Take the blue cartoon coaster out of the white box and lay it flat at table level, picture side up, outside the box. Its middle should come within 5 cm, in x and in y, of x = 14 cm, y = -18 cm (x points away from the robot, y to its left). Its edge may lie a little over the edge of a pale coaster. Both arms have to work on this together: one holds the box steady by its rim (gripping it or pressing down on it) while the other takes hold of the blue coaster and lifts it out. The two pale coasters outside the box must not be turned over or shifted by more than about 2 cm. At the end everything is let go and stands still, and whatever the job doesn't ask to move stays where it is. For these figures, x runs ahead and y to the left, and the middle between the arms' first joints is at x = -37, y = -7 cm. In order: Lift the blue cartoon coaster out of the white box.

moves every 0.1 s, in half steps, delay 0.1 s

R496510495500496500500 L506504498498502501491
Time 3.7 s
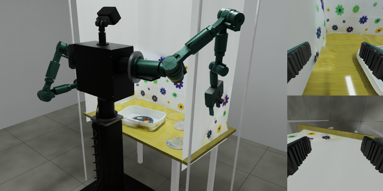C522 R611664599518595524441530425080e601526557 L422679753559537572577500436080e332657645

R496520488502492499500 L516502497500504503490
R494524487502492499500 L519502495500504503495
R493524485502492499500 L520502497500504503500
R493524485500490497500 L519502498500506503500e488506530
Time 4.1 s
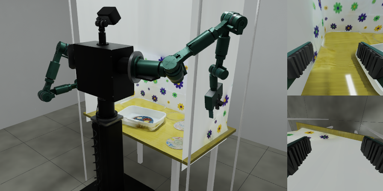C522 R609669597517595527445532423080e605530555 L425681752560540569575501434071e331658648

R493524485499490498500 L519502495500506503500e487504531
R494524487500490500500 L519502495500504503500
R494524487502492499500 L517502496500504503500
R493522485502492499500 L517502496500504503490
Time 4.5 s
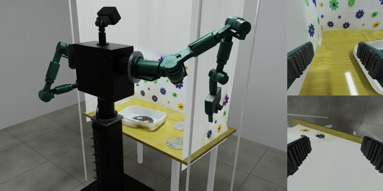C522 R608673594516595528450532419080e609534553 L428683751561542567573502432071e330659653

R492520483502492499500e516520500 L520502497500506503490
R493520482502492499500e514520502 L520502497500506503495e496506527
R492522481500490497500 L519502495
R492522481500490497500 L519502495500504503500
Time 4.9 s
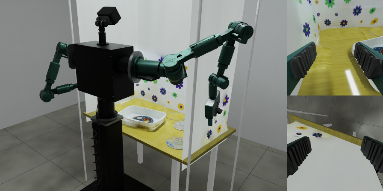C522 R606678590516594530456534417080e613540552 L431685750562545564570504429062e330661658

R491520482500490500500 L520502497500506503500e498508530
R491520482502490499500 L520502497500506503500
R493520482502492499500 L519502495
R492518481500492500500 L520502497498504501490
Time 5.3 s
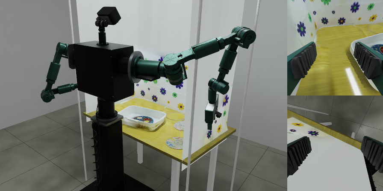C522 R604682587514594532462535415080e616545550 L434686749563547562568506427061e330662663

R492518481500490497500 L520502497500506503490e503506529
R491518479500490497500e512524498 L519500495500506503500
R490518478502492499500 L519502495500504503500
R491518479502492499500 L522502495500504503500
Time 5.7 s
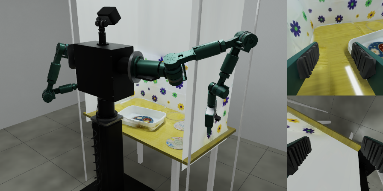C522 R601685583513593534468536412080e619550547 L438688748563550559565507424052e331663667

R489516480502490499500 L522502495498506501500
R489516480502490499500 L520502497498506501500
R491516479500492497500e509522498 L519502495
R491516479500492497500e508522501 L519502495501504502490
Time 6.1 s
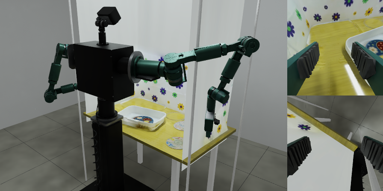C522 R599689579511593536474538411080e621556543 L441690747564553556562508422052e333665672

R490514478502492499500 L520502497500506503490e507506528
R488514476502492499500 L522500495500506503495e509506531
R490514478502490499500 L522500495500506503500
R488516476500490500500 L521502494498504501500
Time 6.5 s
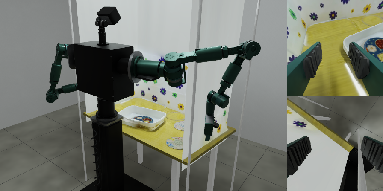C522 R596692574510592538481539410080e623561540 L445692746564555553558509419043e335666677

R487514477500492497500e507524489 L519502495498504501500
R488514479500492497500 L522502495500506503500
R490514478502492499500 L522500495500506503500
R490512478502492499500 L519502495498504501490
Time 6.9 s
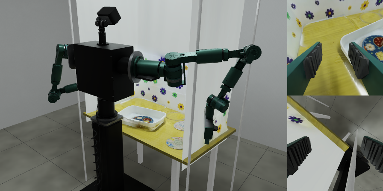C522 R594695570509591540487540410080e624566536 L448694745565558550555510417043e337667681

R487512477500492497500 L519502495498504501490
R487512477500492497500 L519502495500506503495
R487512474502492499500 L520500497500506503500
R487512474502492499500 L522500495498506501500
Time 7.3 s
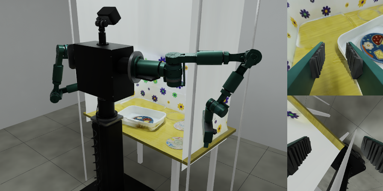C522 R591698565508591541493542409080e624570530 L452696744564561547552510415033e340668685

R486510476502492499500 L522502495498506501500
R487510477502492499500 L521502494500504503500
R488512476500492497500 L521500494500504503500
R483512473500492497500e521540568 L519500495498506501490
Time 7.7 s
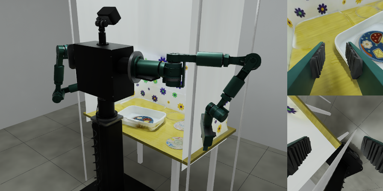C522 R589699561507590543498543410080e624574525 L454697744564563544549511414033e342669688

R480512472502490499500 L519500495500506500490
R480512472500490497500 L521502494500506500500
R482512474500492497500 L521502494498506501500
R481510477502492499500 L520502497500504503500
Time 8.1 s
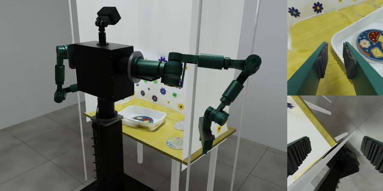C522 R587702556507589545504544411080e628583537 L458699743565565541545511411024e345670691

R481510477502492499500 L522500495500504503500
R483510475502490499500 L521500494498506501500
R482510478502490499500 L519500495498506501500
R481510479500492497500 L519500495498506501490
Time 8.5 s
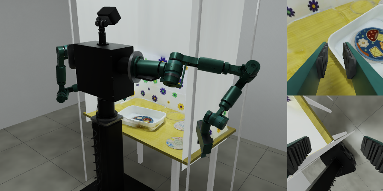C522 R583704551506588547511546412080e628596543 L461701742564567537542511410024e348670695

R477510478500492497500 L521500494498506501490
R478508479503492497500 L521500494498506501495
R478508479503492497500 L521502494498506501500
R477510478503492497500 L519502495500504503500
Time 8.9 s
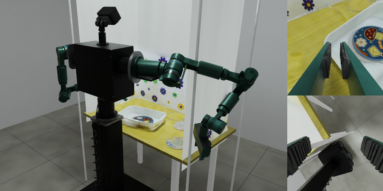C522 R579706547506587549517547413080e626607545 L464703741564570534538510408014e352670698

R478510479503492497500 L519500495500504503500
R477508478500492497500 L521500494498506501500
R479508481500494497500 L519500495498506501500
R477508488505494496500 L518500493498506501493
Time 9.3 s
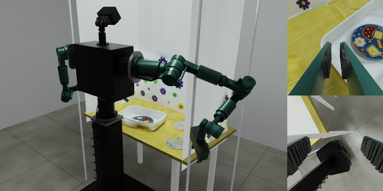C522 R575707544505586551523548415080e623618544 L467704740562572531534510407014e355671701

R472510491505494496500 L519500495500506500493
R471510490505494496500 L519500495500506500500
R472510491506494495500 L521500494498506501500
R471510490505494496500 L521500494498506501500
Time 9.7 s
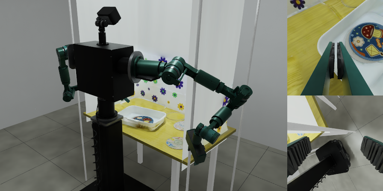C522 R570709542506584555528551419080e618629542 L470706739562573527530510405005e358670704

R471508490503494495500 L519500495498506501500
R471508493503494495500 L519500495500506503500
R474508493503494497500 L518500493498506501500
R476508502505496496500 L518498493498506501495
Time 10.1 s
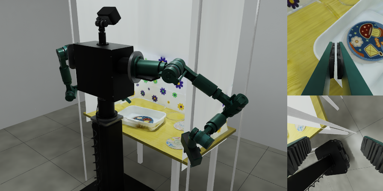C522 R565711540507582557534552422080e613638540 L472708738561576524526509404005e361670707

R475508510506498495500 L518500493498506501495
R474508513506498495500 L519500495498506501500
R476508512506498495500 L519500495498506501500
R473508511506498495500 L519498495500506500500
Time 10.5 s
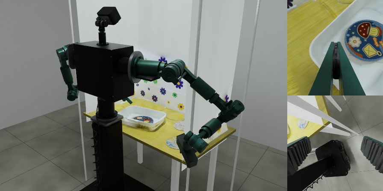C522 R561713543509579560537554424080e608644539 L475709738560577521523508403000e364670709

R473506511506498495500 L518500493498506501500
R474506513506498495500 L519500492498506501500
R478506510505498496500 L518498493500506500500
R480506513505498496500 L516498495498506501500
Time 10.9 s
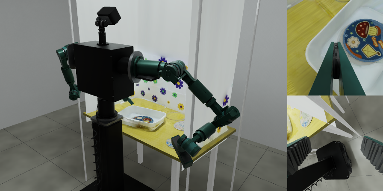C522 R555714546512576564540556427080e602651538 L477710737559579517518508402000e367669711

R481506521 L518500493498506501500
R479504522505500496500 L519500495498506501500
R481504521506500495500e472526510 L519500495498506501500
R481504521505500496500 L519498495498506501500
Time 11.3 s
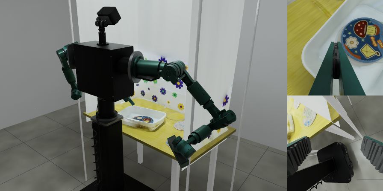C522 R551716550514573567543556429080e597655539 L480712737558581514514507401000e370668714

R481504521505500496500 L518498493498506501500
R481506521505500496500 L518498493500506500500
R482504519505500496500 L516500495500506500500
R483502521 L518500493498506501500
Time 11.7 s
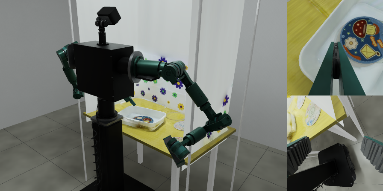C522 R548717555517570569544558431080e593659541 L482713736556582511510506401000e373668716

R485502523504502499500 L518498493498506501500
R486504524506502498500 L518498493498506501500
R484504525505500496500 L518500493498506501500
R484502525505500496500 L518498493498506501500
